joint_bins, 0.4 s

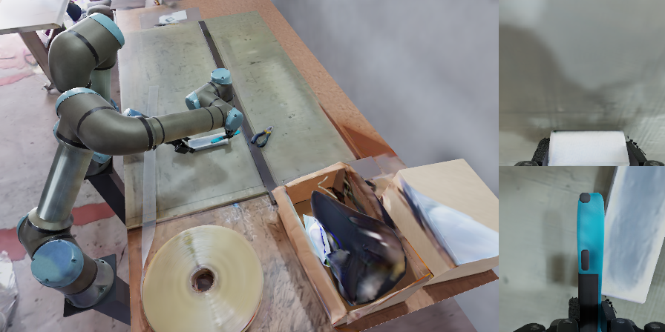R joints 118 -47 70 -115 -91 15, 612 201 66, 4 0 -100, -24 97 -1, 19. L joints 49 -63 160 -222 -64 -32, 434 226 21, 66 1 -75, 0 100 1, 61. Camera 429 -675 998, 18 58 -80, 95 -30 0

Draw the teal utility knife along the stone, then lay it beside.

143 110 166 99 120 179 0 128 128 128 128 128 128 58
